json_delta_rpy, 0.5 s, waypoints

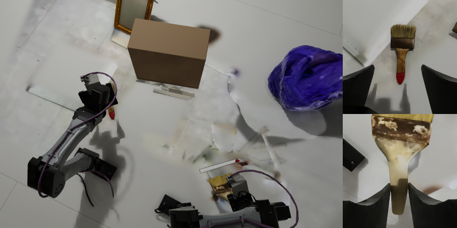R 125 -404 160, 15 23 -96, 76 -65 -4, 31. L 274 323 142, 54 55 -64, 72 -70 0, 86. Camera 66 -144 1178, 26 14 -95, 46 -89 0

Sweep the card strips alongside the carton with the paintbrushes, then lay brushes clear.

{"right": {"position": {"x": 7.7, "y": -9.2, "z": -31.9}, "rotation": {"roll": 2.1, "pitch": 0.5, "yaw": 1.4}, "grip": 0.00}, "left": {"position": {"x": -0.1, "y": 0.1, "z": -0.2}, "rotation": {"roll": 0.0, "pitch": 0.1, "yaw": -0.1}, "grip": 1.00}}
